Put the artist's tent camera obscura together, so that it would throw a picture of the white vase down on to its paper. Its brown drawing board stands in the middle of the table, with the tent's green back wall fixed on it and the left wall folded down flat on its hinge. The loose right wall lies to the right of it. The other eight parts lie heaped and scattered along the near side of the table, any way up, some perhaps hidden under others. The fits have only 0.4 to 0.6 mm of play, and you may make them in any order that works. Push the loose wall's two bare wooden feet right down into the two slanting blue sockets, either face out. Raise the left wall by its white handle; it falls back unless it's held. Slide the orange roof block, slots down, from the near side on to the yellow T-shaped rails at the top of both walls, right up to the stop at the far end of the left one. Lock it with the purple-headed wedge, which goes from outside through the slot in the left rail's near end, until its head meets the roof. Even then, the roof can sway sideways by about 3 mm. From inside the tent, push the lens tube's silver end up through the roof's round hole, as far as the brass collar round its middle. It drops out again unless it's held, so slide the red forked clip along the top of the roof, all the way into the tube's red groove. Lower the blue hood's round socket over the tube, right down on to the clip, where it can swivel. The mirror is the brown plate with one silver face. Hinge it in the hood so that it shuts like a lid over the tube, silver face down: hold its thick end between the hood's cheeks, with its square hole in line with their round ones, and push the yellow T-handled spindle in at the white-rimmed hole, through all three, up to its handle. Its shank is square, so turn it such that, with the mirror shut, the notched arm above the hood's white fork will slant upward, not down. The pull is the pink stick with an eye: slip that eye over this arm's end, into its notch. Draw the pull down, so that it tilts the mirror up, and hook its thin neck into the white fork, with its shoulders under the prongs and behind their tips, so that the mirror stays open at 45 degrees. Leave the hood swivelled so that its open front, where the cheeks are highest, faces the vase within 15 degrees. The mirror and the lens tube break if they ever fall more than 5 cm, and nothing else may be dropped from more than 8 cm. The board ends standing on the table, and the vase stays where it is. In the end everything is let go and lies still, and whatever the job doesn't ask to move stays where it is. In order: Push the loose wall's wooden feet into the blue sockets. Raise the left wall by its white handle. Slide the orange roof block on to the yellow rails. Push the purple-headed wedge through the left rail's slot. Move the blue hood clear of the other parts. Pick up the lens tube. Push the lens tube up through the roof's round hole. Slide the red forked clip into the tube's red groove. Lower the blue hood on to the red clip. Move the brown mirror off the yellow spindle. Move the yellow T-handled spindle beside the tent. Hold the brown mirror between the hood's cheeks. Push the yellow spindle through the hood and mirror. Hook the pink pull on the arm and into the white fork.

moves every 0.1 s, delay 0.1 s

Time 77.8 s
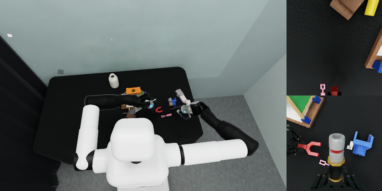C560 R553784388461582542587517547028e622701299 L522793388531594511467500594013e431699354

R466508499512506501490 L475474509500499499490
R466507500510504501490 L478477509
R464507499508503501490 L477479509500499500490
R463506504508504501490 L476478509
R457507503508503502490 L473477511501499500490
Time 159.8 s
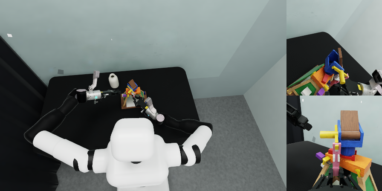C560 R481772408428494569569500572013e591739331 L459749405583541538556443440024e370700312

R499496501
R500497500
hold
hold
hold
hold
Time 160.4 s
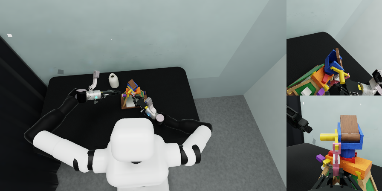C560 R480771409428492569569500572013e590739331 L459749405583541538556443440024e370700312

hold
hold
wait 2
R500500500500500500514
R500500500500500500506
hold
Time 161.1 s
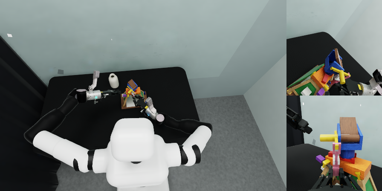C560 R481771409428491569569500572014e591739331 L459749405583541538556443440024e370700312

hold
hold
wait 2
R507500493
R514500486
R519502482
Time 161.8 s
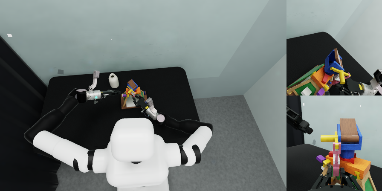C560 R482770407428491569569500572019e592739330 L459749405583541538556443440024e370700312

R517502481
R515502484
R511502488
R509502491499500500540
R507501492499500500540
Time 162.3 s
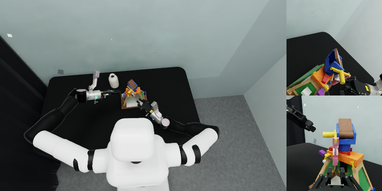C560 R490771400428491569569500572024e599736325 L459749405583541538556443440024e370700312

R506501492500500500540
R506501493500500500523
R506502494499500500511
R505501494
R505501494
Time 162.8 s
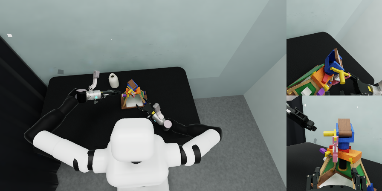C560 R493771397428491569569500572071e601735323 L459749405583541538556443440024e370700312

R503501496
R501501498
hold
hold
hold
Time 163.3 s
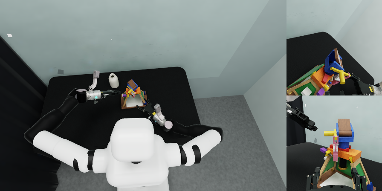C560 R494771396428491569569501572071e602734322 L459749405583541538556443440024e370700312

hold
hold
hold
hold
hold
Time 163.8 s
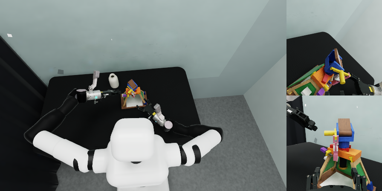C560 R494771396428492569569501572071e602734322 L459749405583541538556443440024e370700312

hold
hold
hold
hold
hold
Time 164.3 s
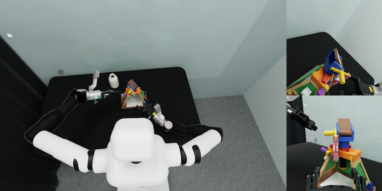C560 R494771396428492569569501572071e602734322 L459749405583541538556443440024e370700312

done
